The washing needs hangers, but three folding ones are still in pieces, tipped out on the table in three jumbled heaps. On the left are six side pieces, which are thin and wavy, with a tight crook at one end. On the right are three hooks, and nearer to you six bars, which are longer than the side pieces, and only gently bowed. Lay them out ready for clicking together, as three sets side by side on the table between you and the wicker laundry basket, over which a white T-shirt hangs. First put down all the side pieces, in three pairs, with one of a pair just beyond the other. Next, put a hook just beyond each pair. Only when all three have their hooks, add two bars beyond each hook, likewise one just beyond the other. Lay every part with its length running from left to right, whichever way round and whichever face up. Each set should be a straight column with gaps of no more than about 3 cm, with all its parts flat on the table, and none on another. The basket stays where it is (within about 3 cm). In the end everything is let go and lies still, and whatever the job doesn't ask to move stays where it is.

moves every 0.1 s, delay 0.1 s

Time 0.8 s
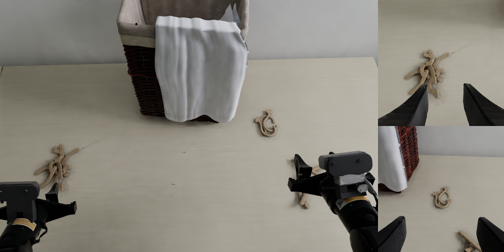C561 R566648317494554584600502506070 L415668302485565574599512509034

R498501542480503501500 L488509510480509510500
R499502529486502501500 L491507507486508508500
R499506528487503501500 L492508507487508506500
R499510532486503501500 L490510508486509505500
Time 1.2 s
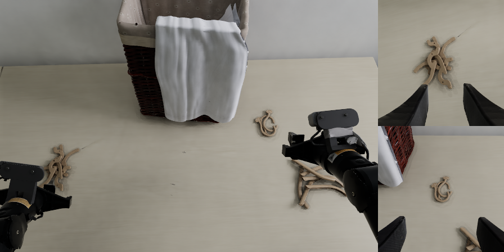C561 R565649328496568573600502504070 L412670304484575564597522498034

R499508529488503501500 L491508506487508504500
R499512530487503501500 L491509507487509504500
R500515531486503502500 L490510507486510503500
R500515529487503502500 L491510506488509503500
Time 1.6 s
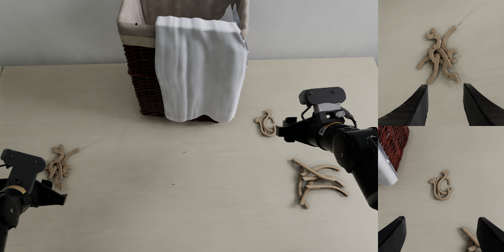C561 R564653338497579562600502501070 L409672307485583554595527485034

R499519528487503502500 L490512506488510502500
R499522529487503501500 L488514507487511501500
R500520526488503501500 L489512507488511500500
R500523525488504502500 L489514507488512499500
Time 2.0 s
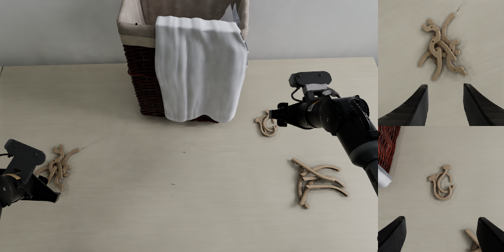C561 R564660348498587549600503499070 L404676309488589544592527471034

R500526525487504502500 L488516506487513499500
R500524522489503502500 L489515505489512498500
R500528521488503501500 L488517505489513497500
R500530521488503501500 L488520506489514496500
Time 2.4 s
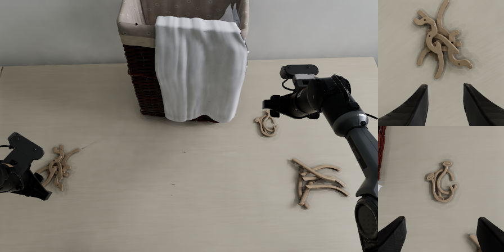C561 R563669356499593537600503496070 L400681311493594534587522455034

R501527518489503501500 L489518505490512495500
R501530516489503501500 L489521505490512494500
R501529514489503501500 L490522504490512493500
R501528513490503501500 L491522503491511492500
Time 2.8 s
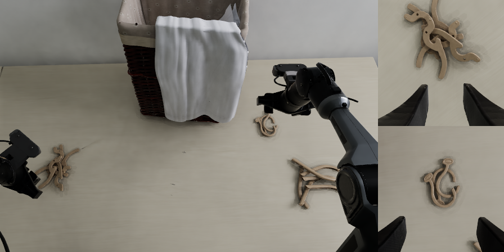C561 R562681363500597523600502493070 L394688314502597523579513440034

R501518508493503501500 L495515501494508494500
R501515506494502501500 L497513501495506494500
R501513505495502501500 L498513501495504494500
R501513505495502501500 L499513500495504494500
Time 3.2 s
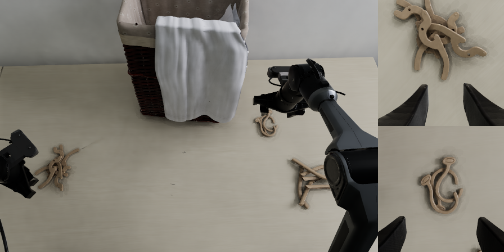C561 R562687365500599517600501492070 L392692315507598518575506434034

R502512503496502501500 L500512500495503494500
R502509503496502501500 L500510500496503495500
R502507503497502501500 L500509500497502495500
R501507503497502501500 L501508499497502495500
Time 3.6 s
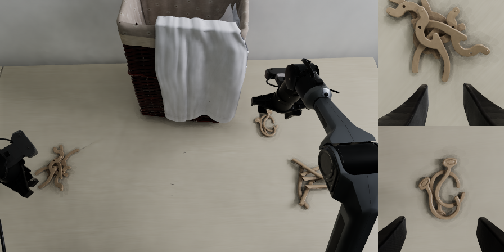C561 R562691367500599513600501492070 L391695315511598514572501431034

R501507502497502501500 L501508499497502495500
R502507502497502501500 L501508499497502495500
R502504501 L502506499497501496500
L503503499498501497500
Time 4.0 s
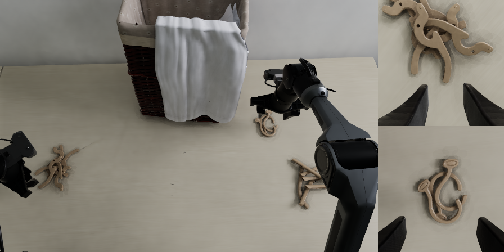C561 R562694367500600510600501491070 L390698316514598512571498429034

R502498500 L503502499498500497500
R501497500 L503502498498500497500
L503502498498500497500
L503502498
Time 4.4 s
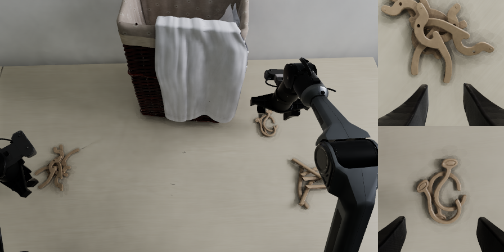C561 R562694367500600509600501490070 L390698316515598511570497429034

L503501499
L502500499
hold
hold
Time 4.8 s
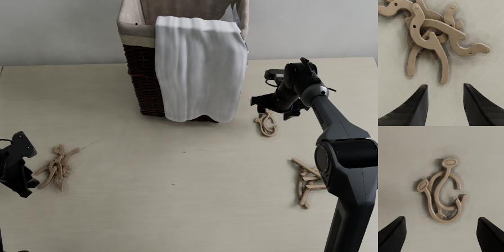C561 R562694367500600509599501490070 L391698315517598510570495429034

hold
hold
L500507498505507502487
L499514496509514503487
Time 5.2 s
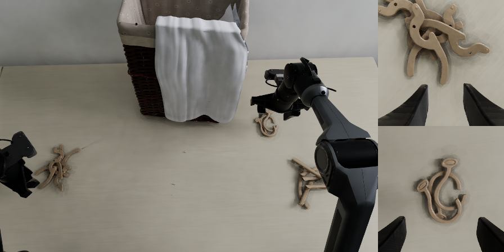C561 R562694367500600509599501490070 L391698315518598510570495429031

L501522498508512503493
L501525503505506503500
L503528505502501502500
L505530504
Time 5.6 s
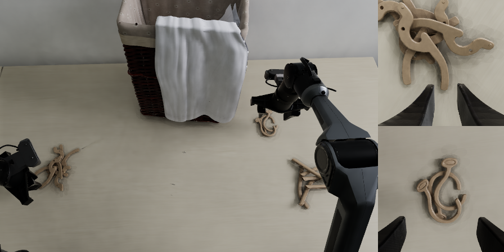C561 R562694367500600509599501490070 L391706315517597515563501422022

L505524503
L504517503
L503510502
L503507501
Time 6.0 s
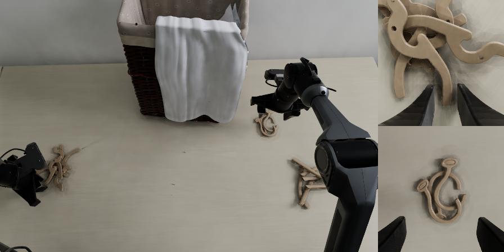C561 R562694367500600509599501490070 L392712316517597515563501422022

L503505500
L503504500
L502502499
L502502499
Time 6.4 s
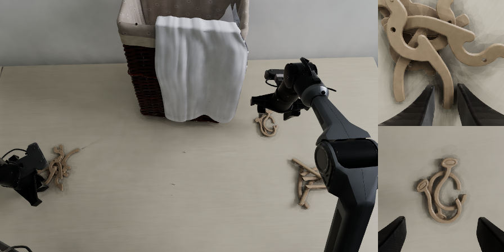C561 R562694367500600509599501490070 L392712316517597515563501422022

L502502499500501501487
L502501499500501501487
L502501499500501501493
L502501499
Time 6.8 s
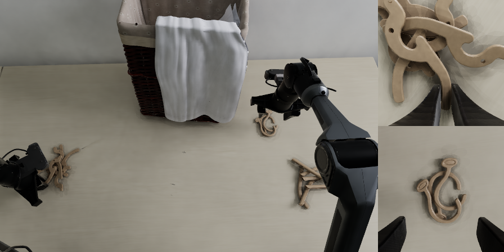C561 R562694367500600509599501490070 L392712316517597515562501422010

L502501498500501500490
L502500499500501500490
L501488498500500500491
L501475498499500500491
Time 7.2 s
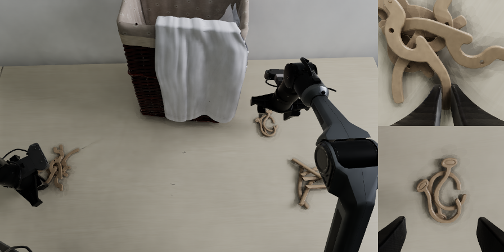C561 R562694367500600509599501490070 L392712316516598515562502421009

L500465499500500500491
L499458500
L497468502
L496480502
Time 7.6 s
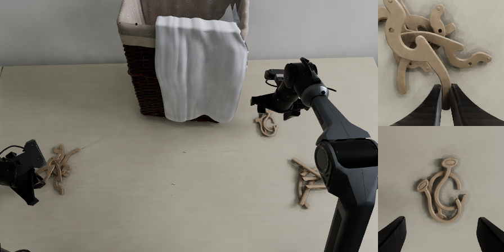C561 R562694367500600509599501490070 L393704315517598514561501421009

L496489502
L496492502
L495492503
L495492503
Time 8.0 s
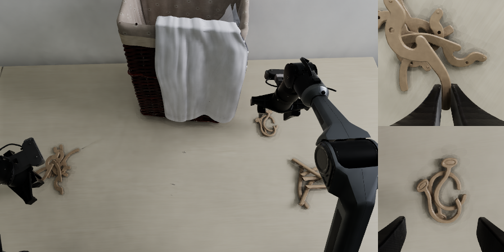C561 R562694367500600509599501490070 L394702315517598514561501421009

L496493502
L497495501
L499498500
hold
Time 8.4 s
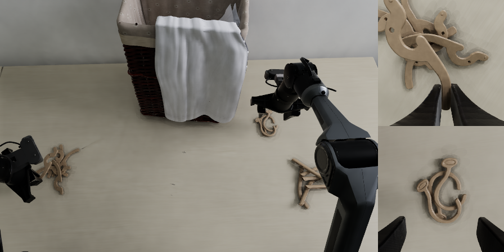C561 R562694367500600509599501490070 L393700316516598515561502421009

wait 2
L513500497500503501491
L528501494501507502491
L539502491501509503491
L543504491501511503491
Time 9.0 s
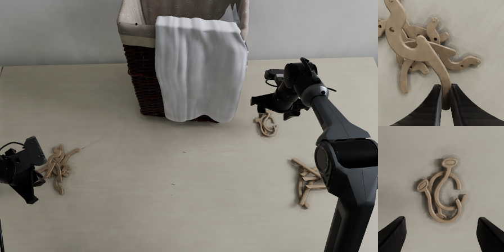C561 R562694367500600509599501490070 L398700314516598515558503419009

L543503491501511503491
L542503492501511503491
L543503491502510503491
L543503491502510503491
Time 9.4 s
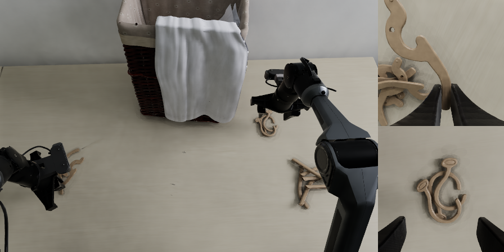C561 R562694367500600509599501490070 L414700311515598513546505411009

L542503491502510503491
L542503491501510503491
L542503491501510503491
L542503490501510503491
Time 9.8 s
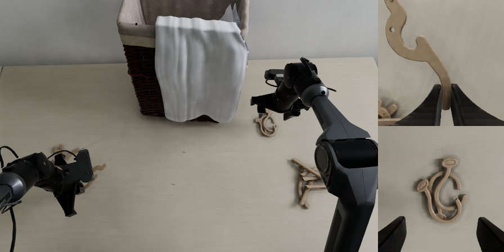C561 R562694367500600509599501490070 L426700309514598512536507407009

L542502490502511503491
L542502490502511503491
L542502490502510503491
L543502491501510502491
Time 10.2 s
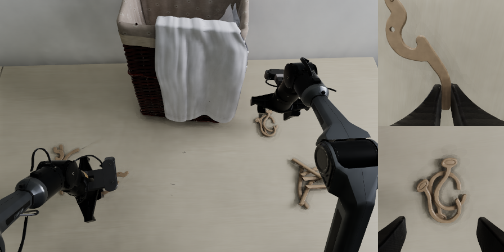C561 R562694367500600509599501490070 L442701305512599511522508403009

L543502491501510502491
L543502492501510502491
L543503492501510502491
L543504492500511502491
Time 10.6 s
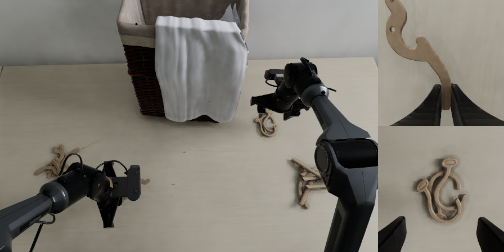C561 R562694367500600509599501490070 L454700302511599511512510401009

L544504491500511503491
L544504490500511503491
L543504489500511503491
L542504488499511503491
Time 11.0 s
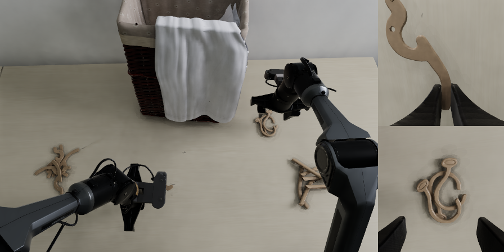C561 R562694367500600509599501490070 L469700301511599511500512401009

L542504488499511503491
L542504488499511504491
L541505488499511504491
L541505488499511504491
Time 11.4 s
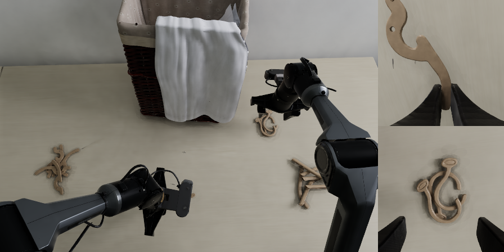C561 R562694367500600509599501490070 L483700298510599510487511401009

L541505488499511503491
L542505487499511503491
L542505487499512504491
L541505487499512504491
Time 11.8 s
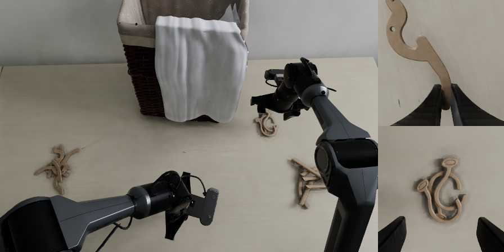C561 R562694367500600509599501490070 L500700295508599508474510404009

L541506487499512504491
L540507487499512504491
L540508487499513504491
L539509488499513503491
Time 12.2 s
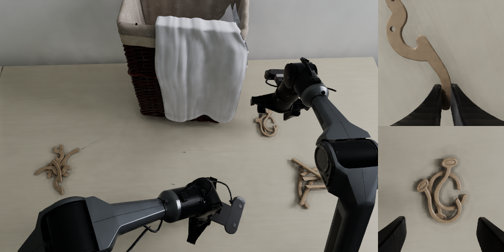C561 R562694367500600509599501490070 L512701292506600507465509407009

L526509491499510503491
L521513491499508503491
L518516492500507503491
L519517492500507502491
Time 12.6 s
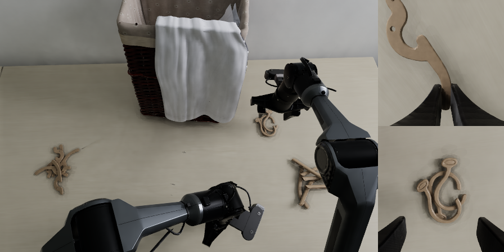C561 R562694367500600509599501490070 L521702290505600506456508410009

L514515493500506502491
L508515495500505501491
L503516496499503501491
L502516497
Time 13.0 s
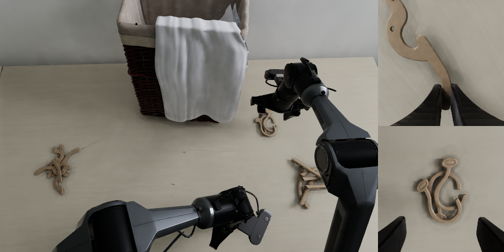C561 R562694367500600509599501490070 L525706289504600506453507412009

L501516496
L502516497
L502515497
L501514497
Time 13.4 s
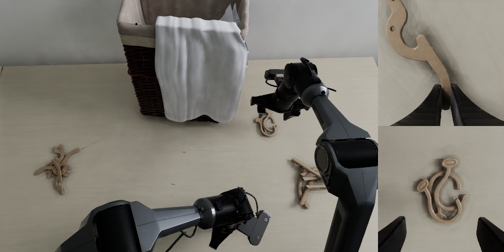C561 R562694367500600509599501490070 L525709289503600505453506412009

L500513497
L500511497
L500510497
L500509497
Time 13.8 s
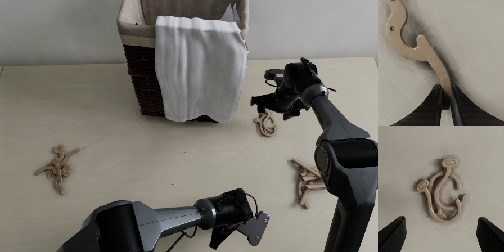C561 R562694367500600509599501490070 L525710289503600505453506412009

L500509497
L500508497500502501514
L500507497500502501508
L500506497500502501505
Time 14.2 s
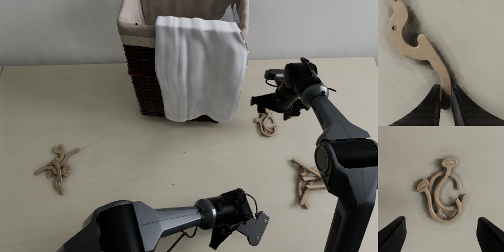C561 R562694367500600509599501490070 L525711289503600505453506412014

L501503497
L501502498
L501502498
L501502499
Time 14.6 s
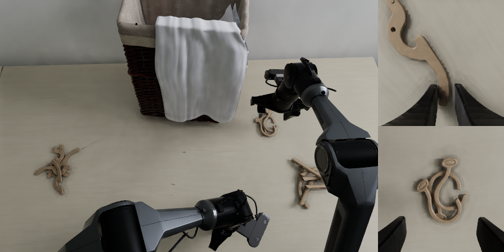C561 R562694367500600509599501490070 L525712289502600505452506413017

hold
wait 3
L499485500
L498470500
L488461502500493499500
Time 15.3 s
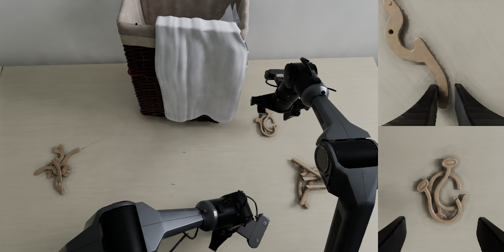C561 R562694367500600509599501490070 L525712288502600505451505413017

L480457504501487498500
L470467506501480497517
L462479508500475498517
L459489510500472497509
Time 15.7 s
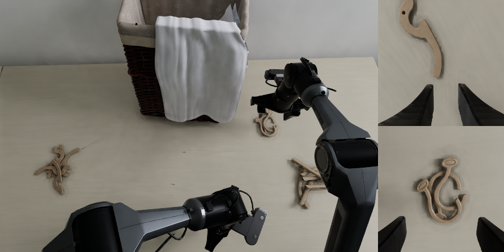C561 R562694367500600509599501490070 L519701288504600506462507408028

L460493511500472496500
L462495511501472495500
L463496511501472495500
L463496511501472495500
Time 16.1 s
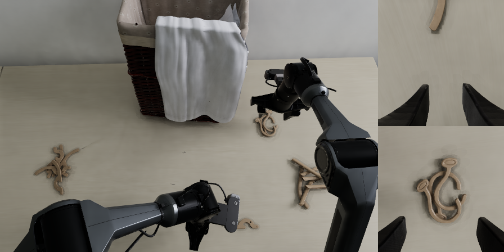C561 R562694367500600509599501490070 L506700290503600507490507401033

L463496511500472495500
L463496511500473495500
L463496511500473495500
L463496511500472495500
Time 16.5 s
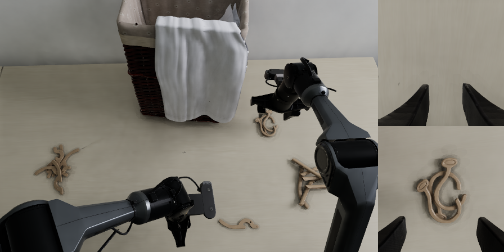C561 R562694367500600509599501490070 L491700293505600508521507403033

L462496510500472495500
L462497510500472494500
L463497509500472494500
L463497509500472494500
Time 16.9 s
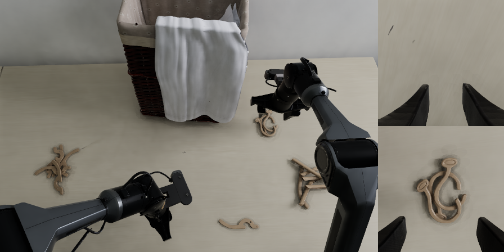C561 R562694367500600509599501490070 L480699295506599510545506411033

L463497508500472494500
L463498508499472494500
L463498508499472494500
L463498509499472494500
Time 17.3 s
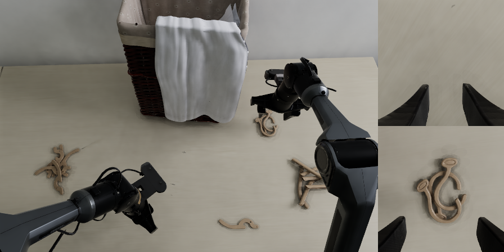C561 R562694367500600509599501490070 L467699297507599511569503427033

L463498508499472494500
L463498508499472493500
L463498508499473493500
L463498508499473494500
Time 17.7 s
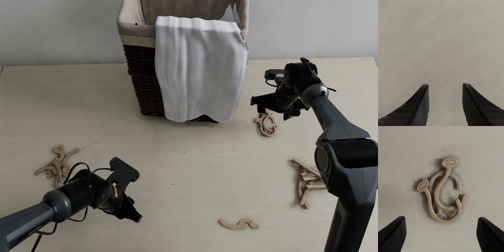C561 R562694367500600509599501490070 L452700300509599512589497454033

L463498508500474494500
L462498508500474494500
L462498508499475494500
L462498508499475494500
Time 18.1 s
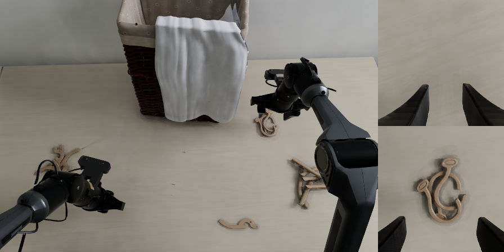C561 R562694367500600509599501490070 L439700302511599513598492482033

L462498507499475494500
L462498504498475494500
L463498503497475494500
L463499504497475493500
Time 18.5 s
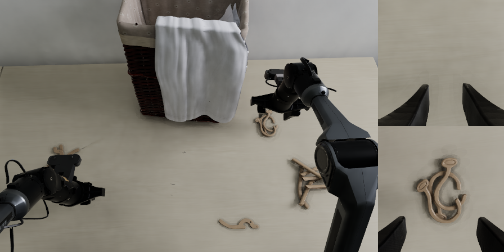C561 R562694367500600509599501490070 L428699304512598517599487506033

L463499505496475493500
L476499504497483495500
L479499504497485495500
L479499504498485495500
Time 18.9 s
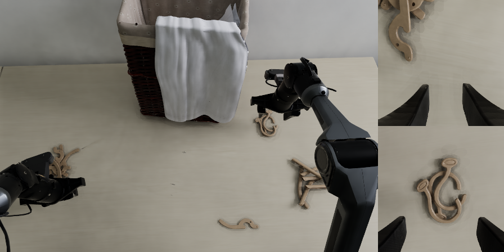C561 R562694367500600509599501490070 L416699306513598517594482530033

L478499504498484495500
L485499503498489496500
L488499502498491496500
L489499501498491496500
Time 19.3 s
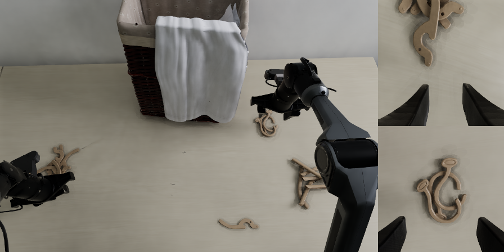C561 R562694367500600509599501490070 L410699307514598517589480542033

L489499501499490496500
L491499502499491496500
L492499502499492497500
L492499502499492497500
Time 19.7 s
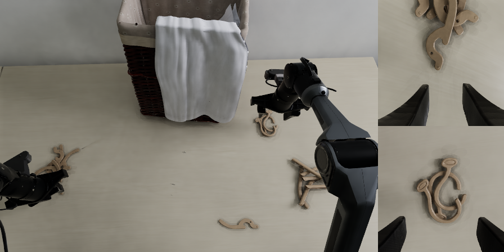C561 R562694367500600509599501490070 L406700307515597517584479549033

L492499502498492497500
L493499501498493497500
L496499501499495497500
L498499500499496497500
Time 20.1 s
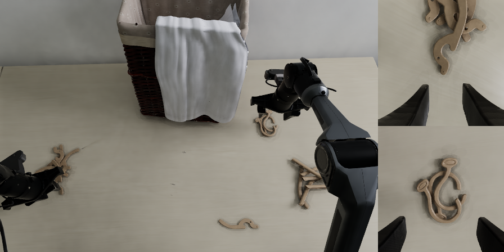C561 R562694367500600509599501490070 L404700307515597517581478554033

L500499500499497498500
L500499500499498498500
hold
hold
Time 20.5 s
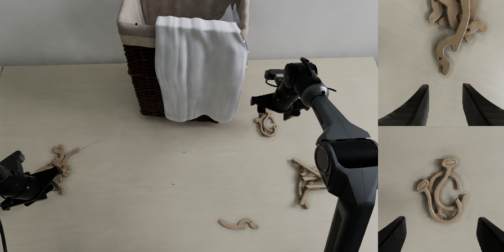C561 R562694367500600509599501490070 L404700307515597517581478554033

hold
hold
hold
hold
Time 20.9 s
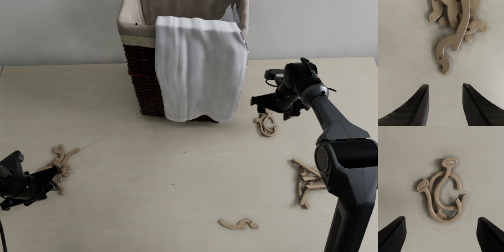C561 R562694367500600509599501490070 L404699307516597517580477555033

hold
L503511503501498500492
L506523505502496500492
L507533507502497501495
L507536508
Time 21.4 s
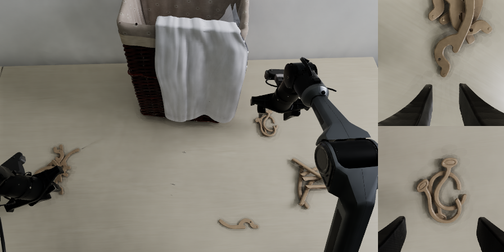C561 R562694367500600509599501490070 L405703308518597517577476559026

L505528506
L503519504
L502511502
L502507500
